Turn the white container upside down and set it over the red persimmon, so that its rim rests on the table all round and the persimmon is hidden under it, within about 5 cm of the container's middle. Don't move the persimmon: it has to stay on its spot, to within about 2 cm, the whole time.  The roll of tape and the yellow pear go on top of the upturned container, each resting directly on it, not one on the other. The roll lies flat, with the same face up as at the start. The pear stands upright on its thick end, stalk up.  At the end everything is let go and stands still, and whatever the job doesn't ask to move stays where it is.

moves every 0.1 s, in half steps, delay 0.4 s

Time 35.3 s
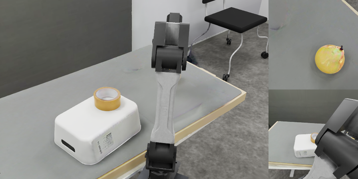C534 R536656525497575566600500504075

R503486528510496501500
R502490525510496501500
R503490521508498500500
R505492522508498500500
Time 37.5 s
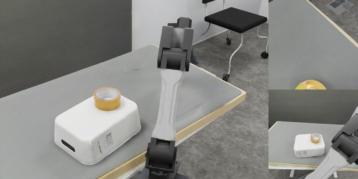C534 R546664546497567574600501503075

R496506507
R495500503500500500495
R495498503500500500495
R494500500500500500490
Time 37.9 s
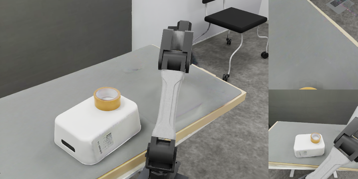C534 R547668549497567574600501503075

R494502500500500500490
R494504500500500500495
R494502500500500500490
R494504499498500500490
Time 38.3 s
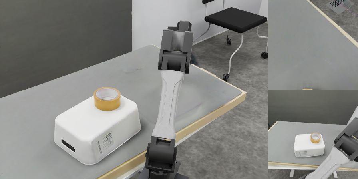C534 R547669550497567574600501503067

R494504499498500500490
R499504498498502501490
R501504496498502501490
R503504497498502500490
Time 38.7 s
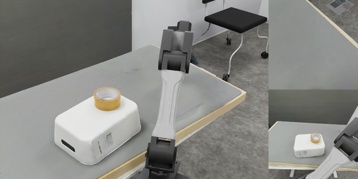C534 R547668550497567574600501503046

R503504497498502500495
R503504497498502501495
R503504497498502501490
R503504497498502501495
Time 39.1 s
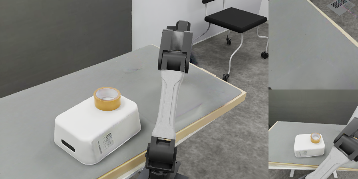C534 R546668551497567575600501503035

R503504497498502501495
R503504497498500500495
R501504496498500500505
R501506496
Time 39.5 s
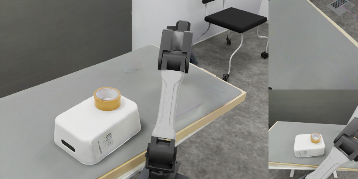C534 R546668551497567575600501503034

R501506496
R501504496
R499504496
R501504496
R501504496
R501504496
R499504498
R497504489494500500500
R497504481487500501500
R486478474487500501500
R474452471490500499500
R438426462492496498500
R399398452496490499500
R362378442502484500500
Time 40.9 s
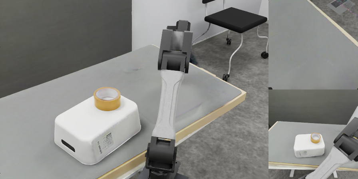C534 R546668550497568573600502503033

R346362440508482500505
R349364435512482501500
R359376431514482501500
R367394421512484503500
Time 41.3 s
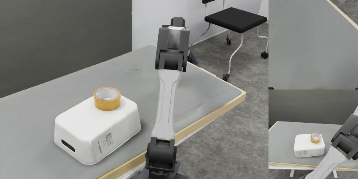C534 R541666545497574567600501503032

R371404414510484502500
R373408408511482505500
R374408402513480505500
R378410393515480508500
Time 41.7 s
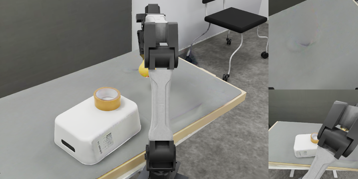C534 R513649533488574566598500518032

R383412390514480510500
R390418381516480510500
R397424375515478512500
R408432365514478512500
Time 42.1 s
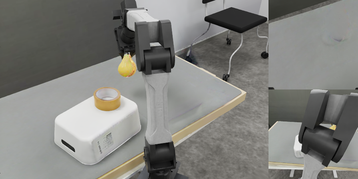C534 R491640518480574564595500531032

R415436363513478514500
R425444357513478516500
R434454351513478516500
R454472356513480516500
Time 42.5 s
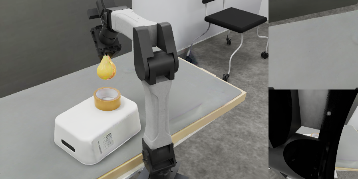C534 R473633498469572562589500545032

R468484366511482515500
R488504392511486513500
R496516417511490513500
R503528449510498511500
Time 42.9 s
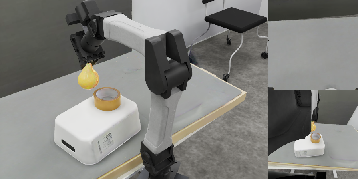C534 R461628477459570558582501557032

R502530474509502513500
R495520495511504515500
R490512506512502517500
R486502507512502517500
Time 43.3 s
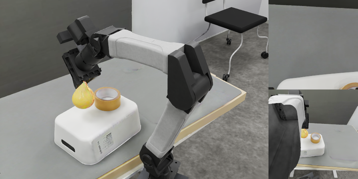C534 R460634453452571553574500567032

R484500506510500517500
R489500501507500512500
R490500499504500509500
R493500496502498509500
